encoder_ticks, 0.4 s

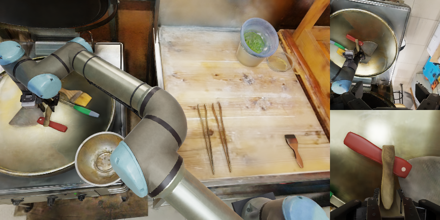R joints 131 -15 22 -97 -89 45, 584 280 22, -3 1 -100, 5 100 1, 31. L joints 73 -127 112 -105 -82 -14, 376 476 493, 50 1 -87, -1 100 0, 87. Camera 79 1 830, 45 -21 -87, -23 -97 12
3536,1882,2303,945,1032,2557,31,2883,606,3324,857,1114,1888,87

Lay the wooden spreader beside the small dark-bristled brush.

3536,1880,2312,938,1032,2557,31,2883,606,3324,857,1114,1888,88
